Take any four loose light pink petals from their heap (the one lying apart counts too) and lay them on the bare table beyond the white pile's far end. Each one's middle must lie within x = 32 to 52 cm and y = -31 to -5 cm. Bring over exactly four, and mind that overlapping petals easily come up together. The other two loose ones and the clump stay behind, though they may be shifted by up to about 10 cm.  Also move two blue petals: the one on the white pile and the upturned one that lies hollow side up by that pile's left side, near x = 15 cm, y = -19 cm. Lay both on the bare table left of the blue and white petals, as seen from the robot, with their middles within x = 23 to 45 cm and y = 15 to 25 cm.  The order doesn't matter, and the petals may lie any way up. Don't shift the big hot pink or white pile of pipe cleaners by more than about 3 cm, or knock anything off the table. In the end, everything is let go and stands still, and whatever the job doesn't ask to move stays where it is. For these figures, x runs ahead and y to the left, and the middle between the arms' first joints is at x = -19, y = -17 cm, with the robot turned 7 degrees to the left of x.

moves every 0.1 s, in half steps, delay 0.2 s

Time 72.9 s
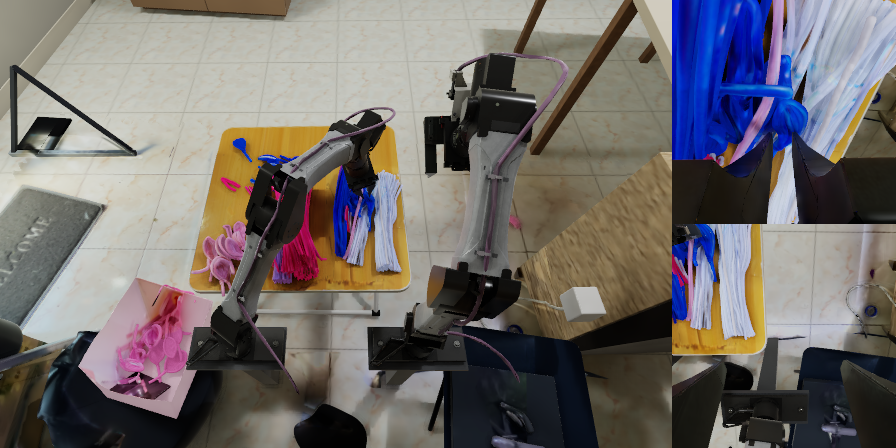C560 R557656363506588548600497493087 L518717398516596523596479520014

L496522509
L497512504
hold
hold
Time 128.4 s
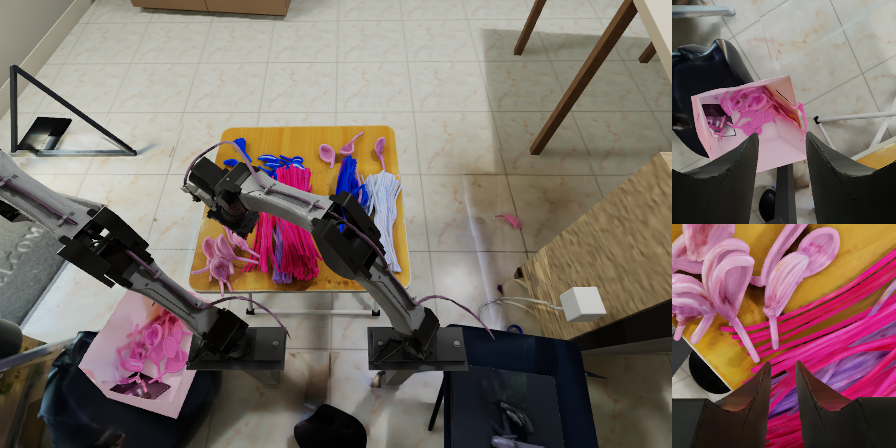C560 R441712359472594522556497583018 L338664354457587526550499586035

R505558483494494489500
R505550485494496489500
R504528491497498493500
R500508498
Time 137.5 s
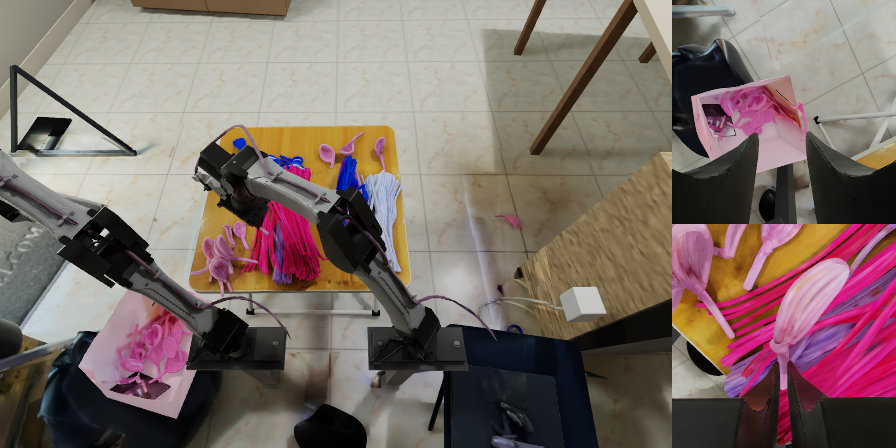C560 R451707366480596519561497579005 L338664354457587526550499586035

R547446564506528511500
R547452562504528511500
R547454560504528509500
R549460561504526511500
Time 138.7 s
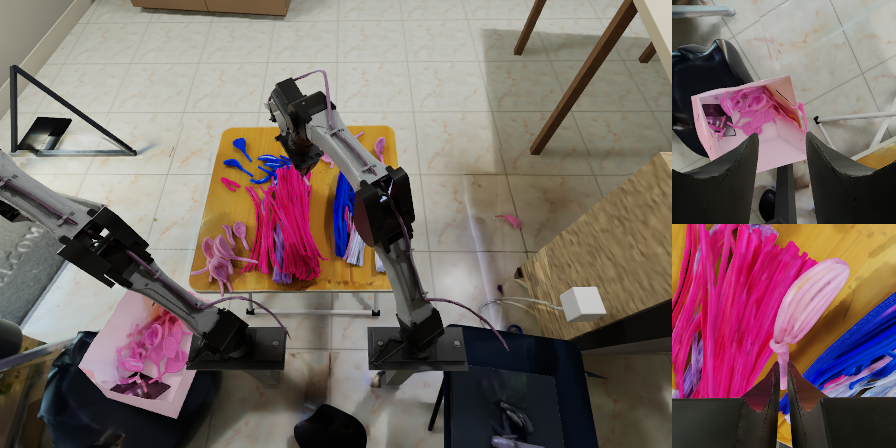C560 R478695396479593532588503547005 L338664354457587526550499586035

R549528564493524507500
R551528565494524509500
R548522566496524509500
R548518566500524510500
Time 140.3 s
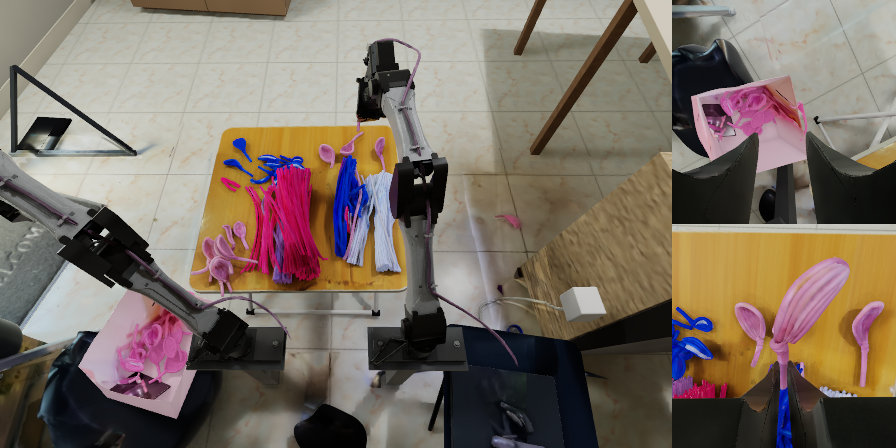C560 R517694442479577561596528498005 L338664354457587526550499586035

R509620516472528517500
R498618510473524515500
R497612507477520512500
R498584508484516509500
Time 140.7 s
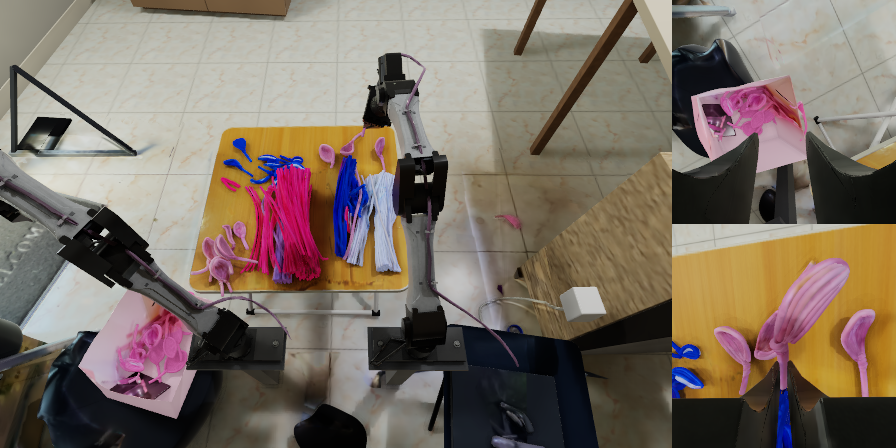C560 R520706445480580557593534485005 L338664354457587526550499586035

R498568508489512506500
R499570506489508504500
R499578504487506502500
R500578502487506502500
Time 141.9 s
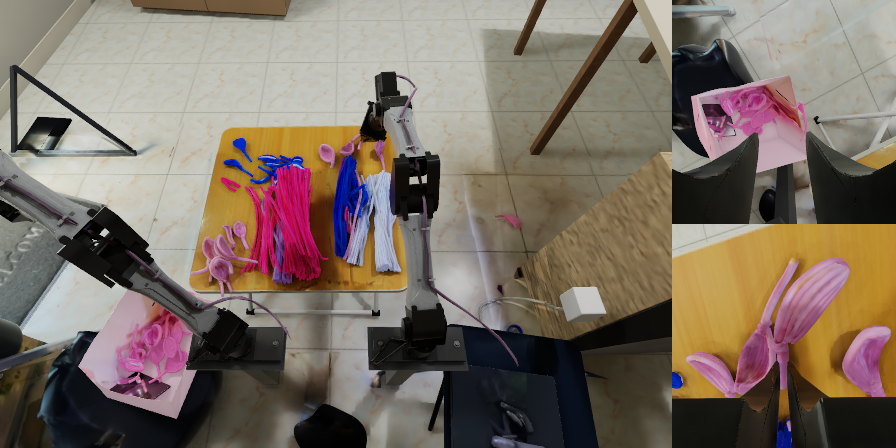C560 R519721448480582553589538475005 L338664354457587526550499586035

R500546498490502498500
R500538498492502498500
R500534500494502499500
R500528500
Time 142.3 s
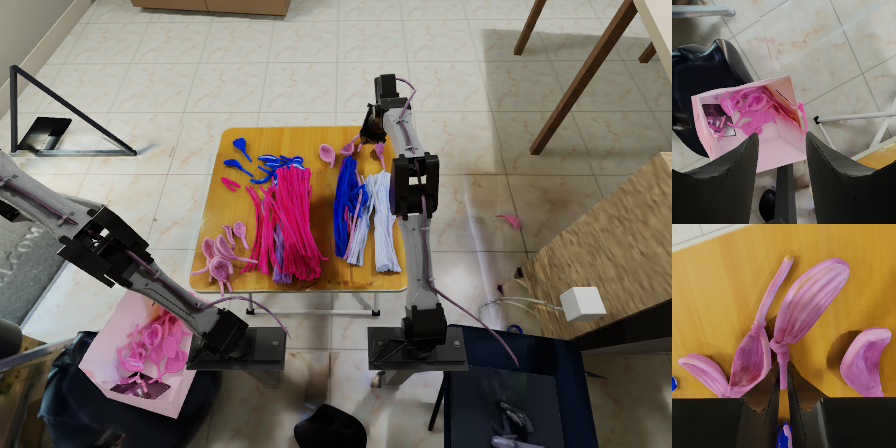C560 R519724448480584551589537474005 L338664354457587526550499586035

R500516502
R499502504
R500494502
R498494502
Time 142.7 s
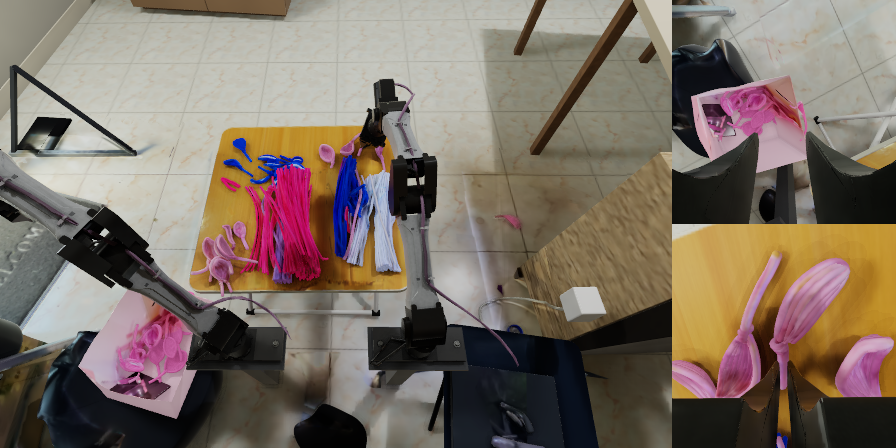C560 R519729447480585549589536473005 L338664354457587526550499586035

hold
hold
hold
hold
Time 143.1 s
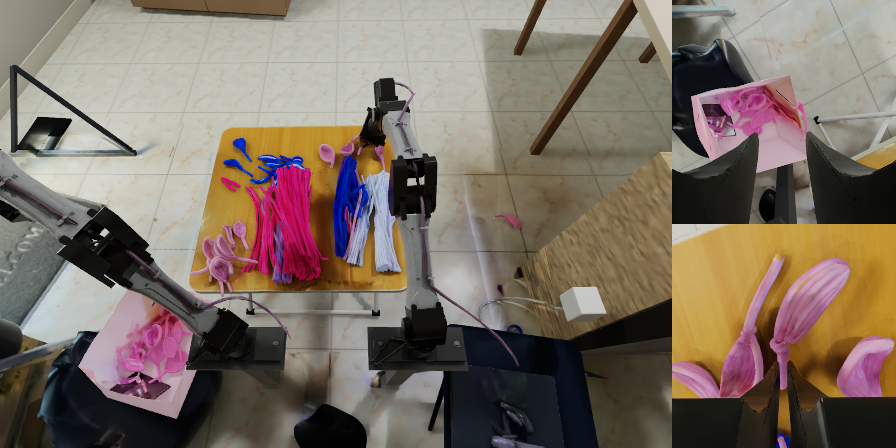C560 R518728448480584550589537473005 L338664354457587526550499586035

R500500498500500500514
R500500498500500500513
R500500498500500500508
hold
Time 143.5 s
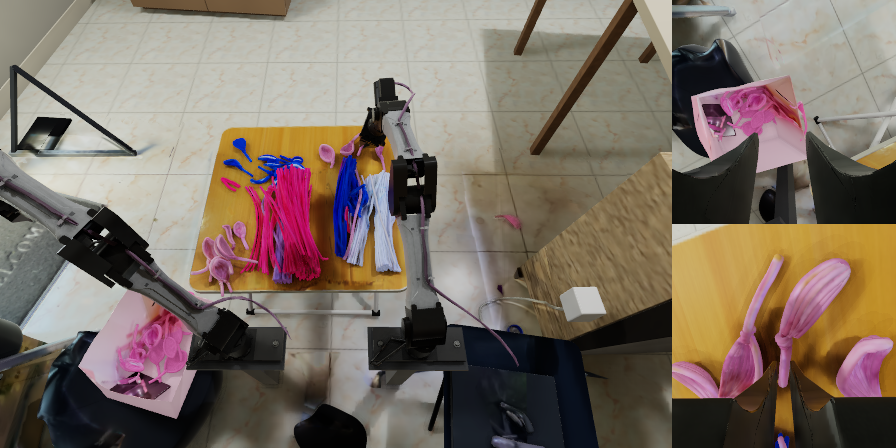C560 R519728448481585550589536473018 L338664354457587526550499586035

hold
hold
R504478489
R510454480
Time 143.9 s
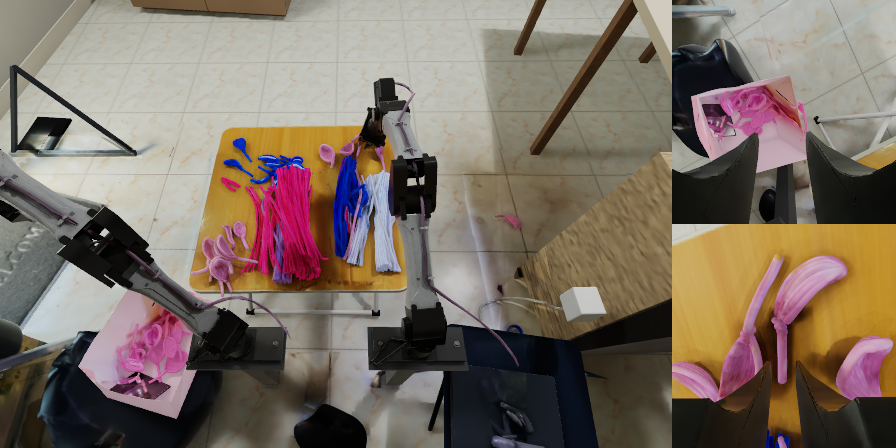C560 R519728448481585550589536473018 L338664354457587526550499586035

R516426469503498496500
R525392466507496495500
R536384460510492492500
R546398454511490488500
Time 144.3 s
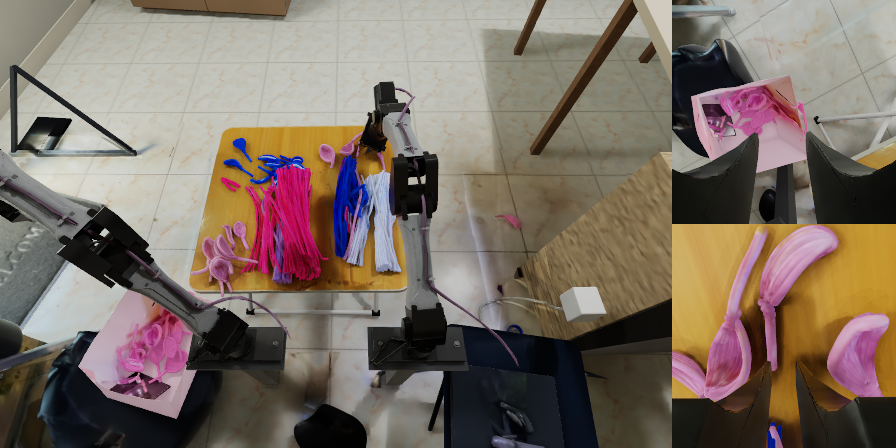C560 R519726442481587545589534471018 L338664354457587526550499586035

R553420445505488485500
R554434441503486482500
R555438439503484482500
R555436439503482482500
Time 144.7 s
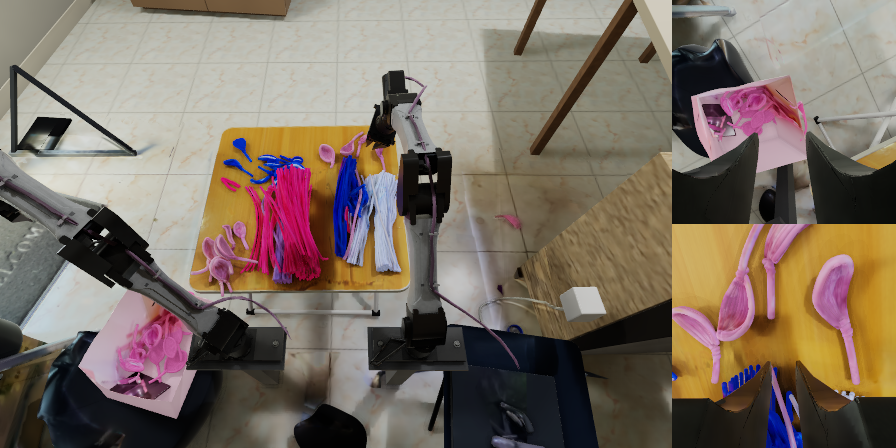C560 R525715435483587546592531475018 L338664354457587526550499586035

R555432439503482482500
R554432441505482483500
R553434439505482483500
R551436439503482482500
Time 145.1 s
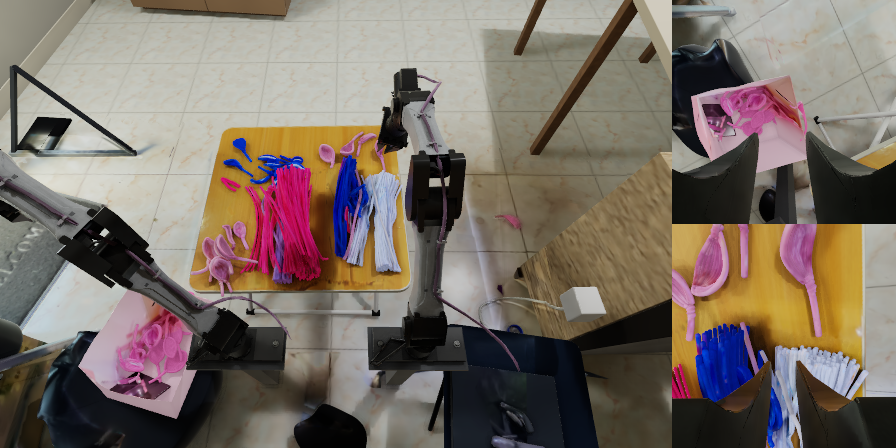C560 R532708425487589544595524480018 L338664354457587526550499586035

R551438437503482482500
R553438439503482482500
R553440437501482482505
R553440437501482482505
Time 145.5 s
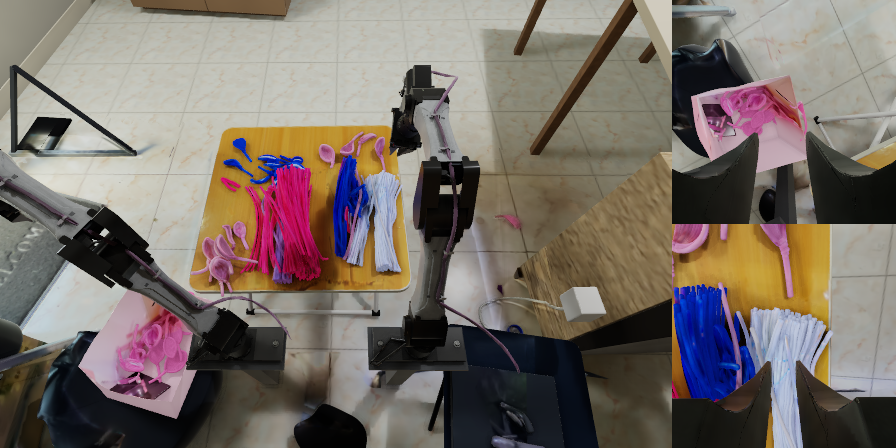C560 R539700415490590542598517487018 L338664354457587526550499586035

R551442437501482482508
R551444437503482482506
R551444437503482482509
R551444435501482484506
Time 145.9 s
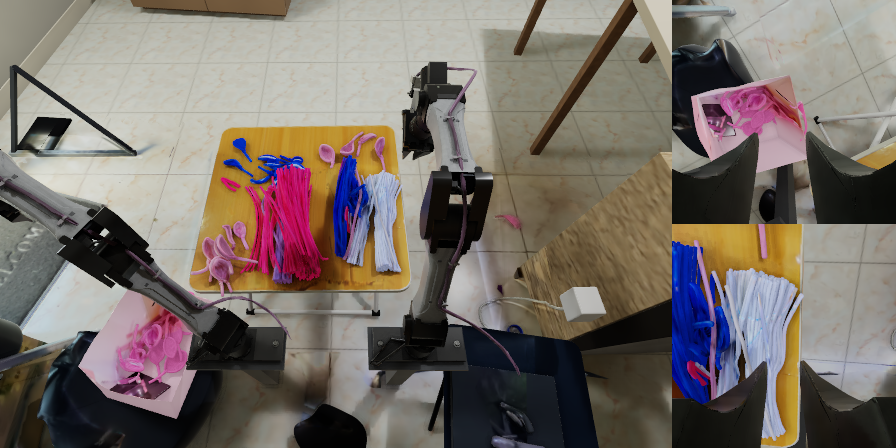C560 R547693405494591540599509494025 L338664354457587526550499586035

R549446436499480484510
R549448438499480484507
R534460460503484486500
R520470481506488491500
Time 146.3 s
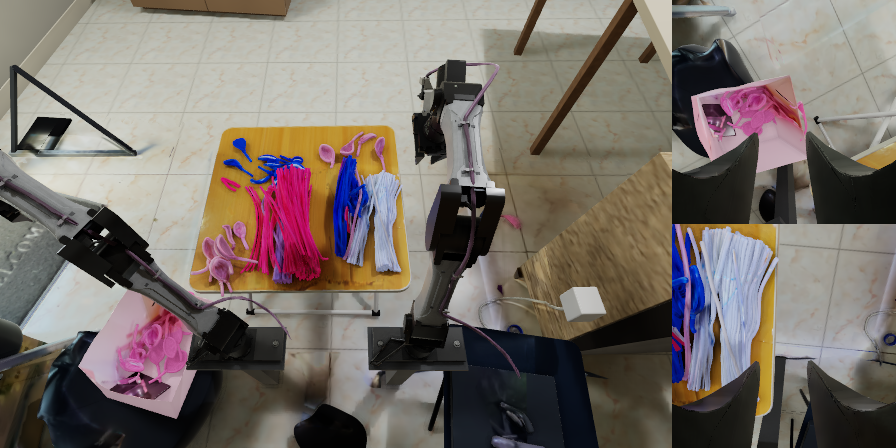C560 R555685393498593537600502501039 L338664354457587526550499586035

R510480492505492495500
R507486493503494496500
R505486493
R505486493
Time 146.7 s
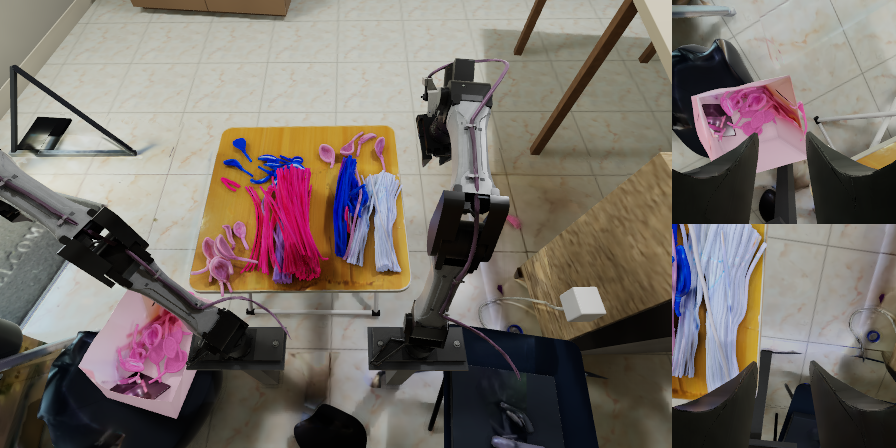C560 R557683392499592538600499505039 L338664354457587526550499586035

R505486493
R505488495
R502492498
hold
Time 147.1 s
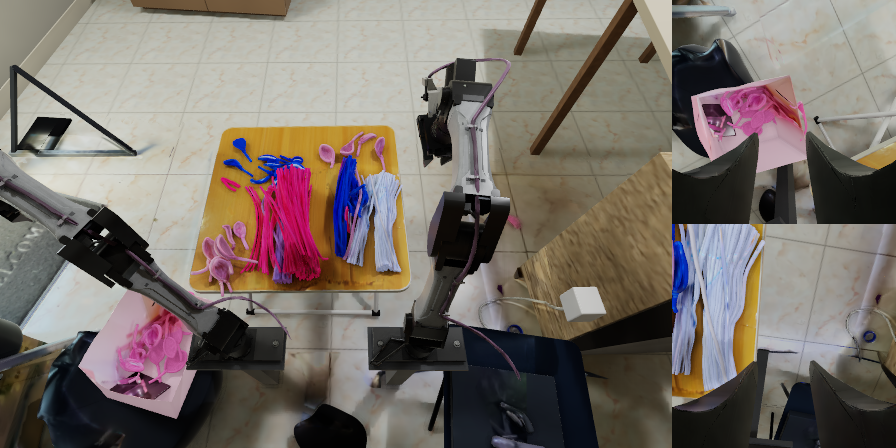C560 R557682391500592539600498506039 L338664354457587526550499586035

hold
hold
hold
hold
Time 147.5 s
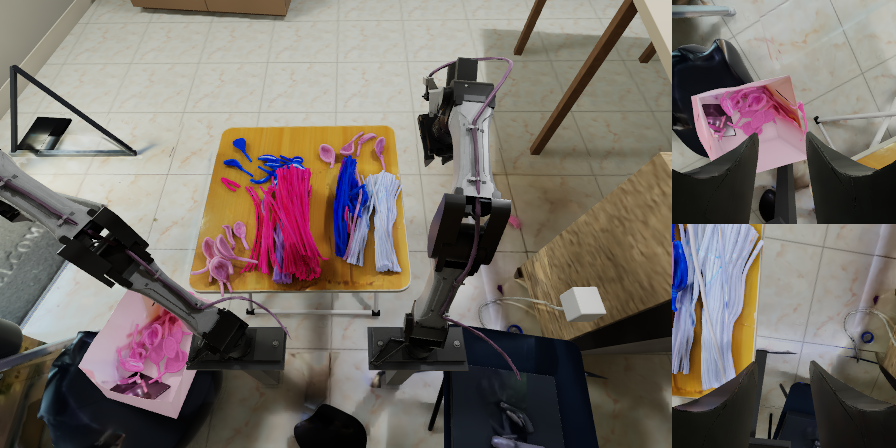C560 R558681391500592539600497507039 L338664354457587526550499586035

hold
hold
hold
hold
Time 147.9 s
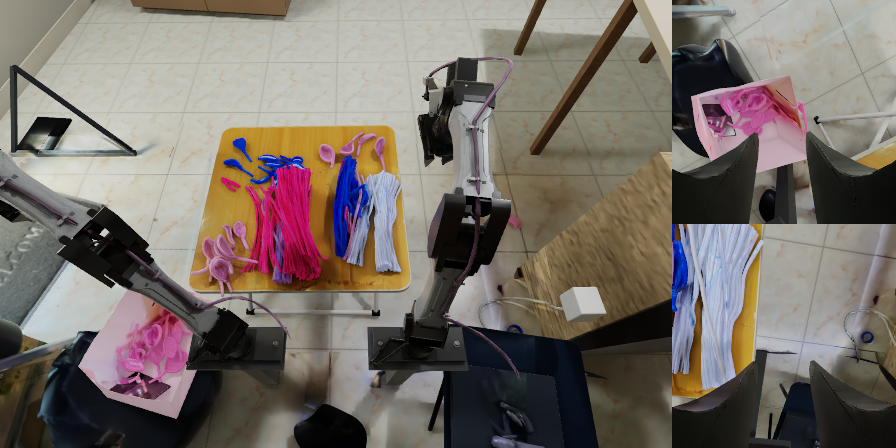C560 R558681391500592539600497507039 L338664354457587526550499586035

hold
hold
hold
hold
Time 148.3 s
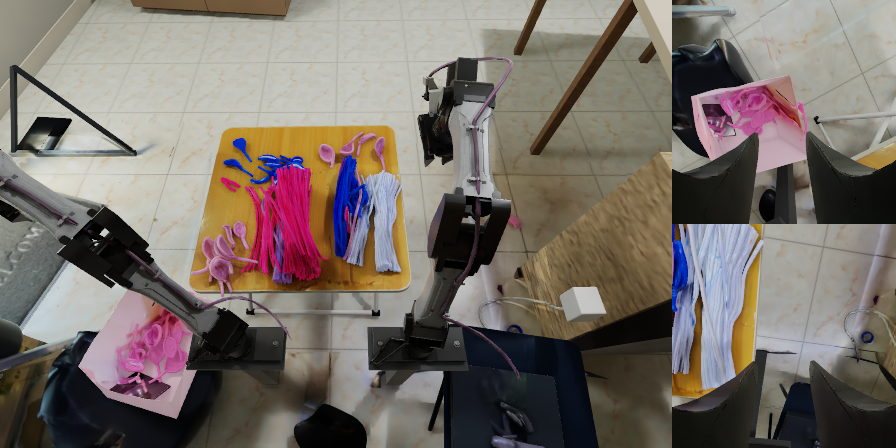C560 R558681391500592539600497507039 L338664354457587526550499586035

done
